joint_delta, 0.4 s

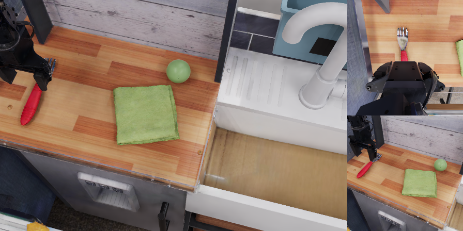R joints 30 14 19 1 56 26, 274 160 200, -2 0 -100, 6 -100 0, 51. Camera 22 -165 744, 43 13 -90, 30 -95 0

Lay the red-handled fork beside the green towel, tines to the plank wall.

R500482482499533501501
